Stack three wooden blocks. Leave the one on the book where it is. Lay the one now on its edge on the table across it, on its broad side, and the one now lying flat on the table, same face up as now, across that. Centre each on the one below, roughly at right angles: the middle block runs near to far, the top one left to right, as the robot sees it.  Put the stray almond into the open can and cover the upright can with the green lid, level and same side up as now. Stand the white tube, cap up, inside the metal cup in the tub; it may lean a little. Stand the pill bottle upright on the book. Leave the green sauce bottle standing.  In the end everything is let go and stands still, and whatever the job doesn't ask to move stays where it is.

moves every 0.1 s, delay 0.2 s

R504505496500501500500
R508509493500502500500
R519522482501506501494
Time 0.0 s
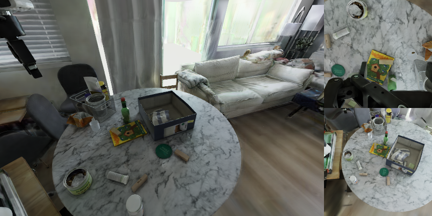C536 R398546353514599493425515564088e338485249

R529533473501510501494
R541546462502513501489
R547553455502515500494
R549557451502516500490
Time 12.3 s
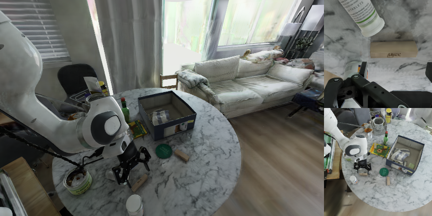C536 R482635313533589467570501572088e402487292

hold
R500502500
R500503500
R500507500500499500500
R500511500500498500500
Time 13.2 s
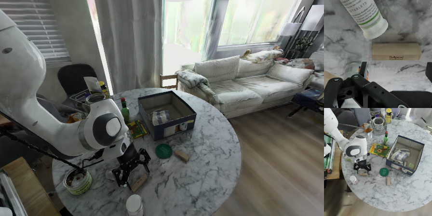C536 R482638312534588466568502573088e404489293

R500515504503499501500
R500513505
R500510505503499501500
R500507505
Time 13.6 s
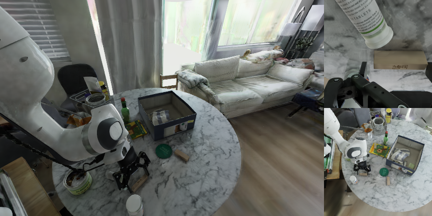C536 R482642312534588466567503574088e407491294

R500505505
R499503505
R499502504
R499502504
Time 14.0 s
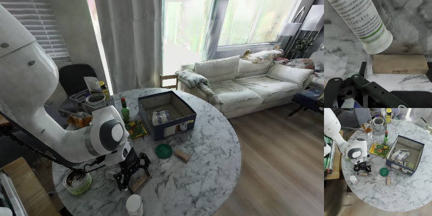C536 R482644312534588466567503574088e408492294

R499502504503499500472
R499502503502500500472
R498502502501500500475
R498501501501500501486
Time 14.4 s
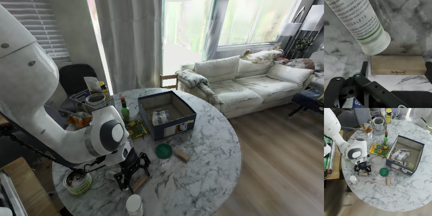C536 R482644313534588467567502574080e408492294

R498502501500500501486
R498502501500500501486
R498502500
R498502500
R498502500
R498501500
R498501500
R498501500
R498501500
R498501500
R498501500
R498501500
R498501500
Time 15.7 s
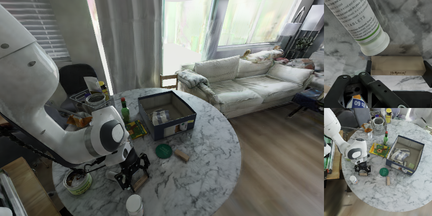C536 R482644313534588468567501574074e408492294

R498496500
R498491500
R498473501505499505490
R498454501508499509490
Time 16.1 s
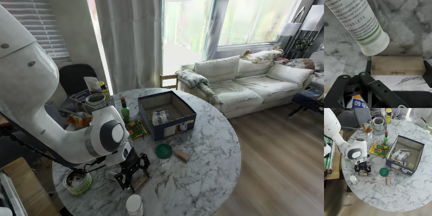C536 R482644313534589468567502574074e408492294

R495444504512499513490
R496444502512498511490
R491446504513497511490
R488457504511497510490
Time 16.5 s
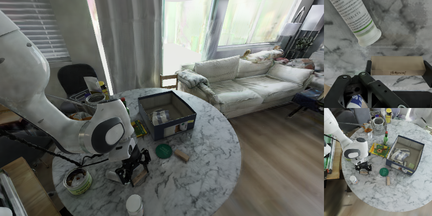C536 R481637317521595476568503574074e404489291

R477469520514497515490
R478479517510497512490
R469484533514497517490
R461489547517497522490
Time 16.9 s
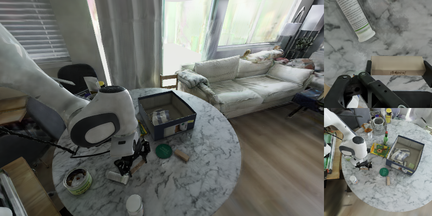C536 R478628322508599492566500575074e396484288

R454492561521497527490
R454493570523496529490
R455496575525496531490
R457499577526496532490
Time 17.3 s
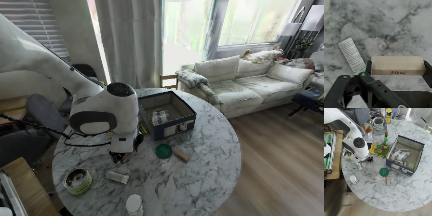C536 R464627337486598511565501576074e396484289

R458501578527497533490
R460502579527497533490e559540501
R460501579528497534490e563548502
R465505572525498531490
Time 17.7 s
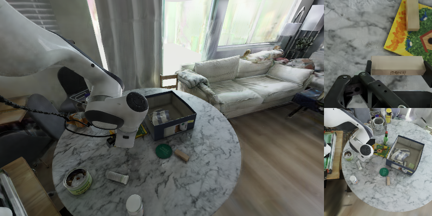C536 R448628361456583534563501578074e406490290

R470509565522498527490
R481516547516498520490
R491521532511498513490
R500518517506498508490
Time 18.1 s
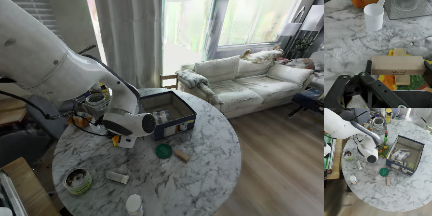C536 R435631381435557550561501579074e422503291

R504513509504499504490
R506506504
R507501500
R507497499
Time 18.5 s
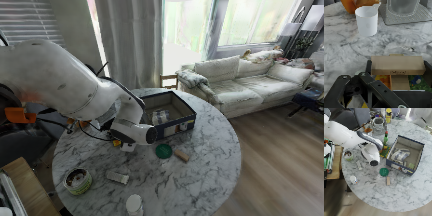C536 R432639387430547554562500579074e431514292

R506496498
R505496497
R505496497
R504496497
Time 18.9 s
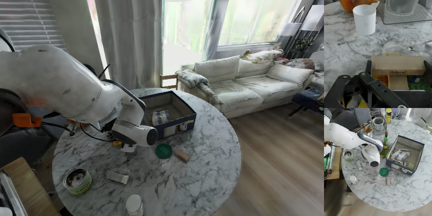C536 R433640388430546555562500579074e432516292

R502496497
R499497496
R498497497
R498498497
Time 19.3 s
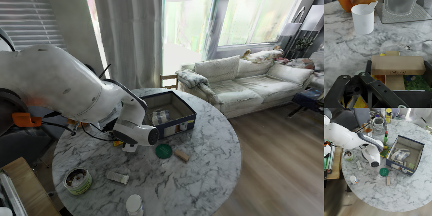C536 R434639388430546555561499579074e432516292

R499498498
R500498498
R500498498
R499499499
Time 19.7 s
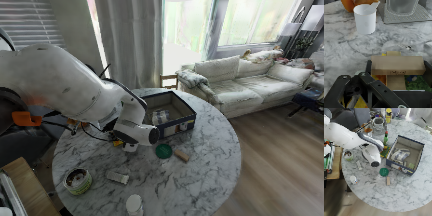C536 R434639387429546554560499580074e432516292

hold
R498501499
R498501499
R498501499
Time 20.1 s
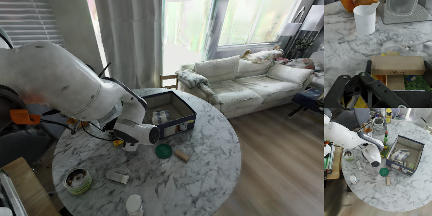C536 R434638387429546554560500580074e431515292

hold
hold
hold
hold
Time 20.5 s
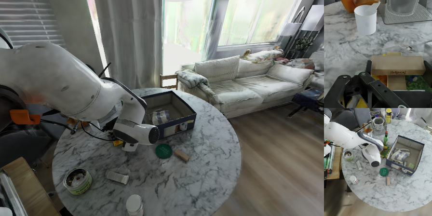C536 R434639387429546553560500580074e431515292

hold
R501500500500500500514
R501500500500500500514
R501501500500500500514
R501501500500500500505
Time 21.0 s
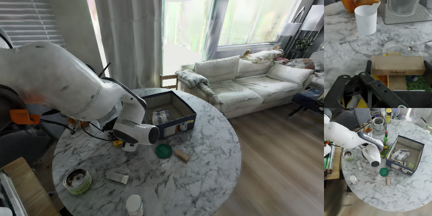C536 R434639387429546553560500580079e431515292

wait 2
R500499500
R500497500
R501490499
R501483497
R510468493498499497500
R517455489496497496500
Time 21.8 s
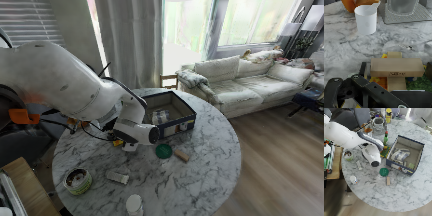C536 R434638387429547553560500580088e430514292

R532442482493495492500
R544434478492494489500
R556436474491493486500
R562442472490493486500
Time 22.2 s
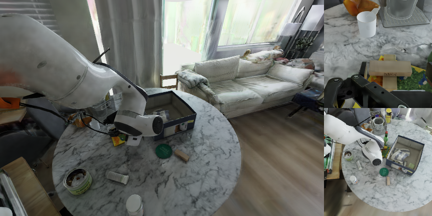C536 R440627384430553549558500582088e426507291

R569459470490493486500
R574475470491492486500
R579491470492492487500
R582501472493492487500
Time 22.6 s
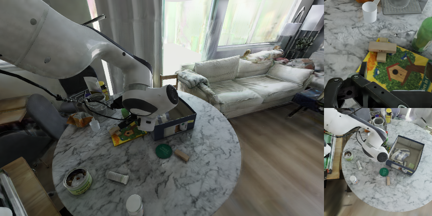C536 R459610375438569537551501586088e418499290

R584506474493492487500e530535513
R586508476494491488500e533541515
R585510477494490487500
R585510478495489487500
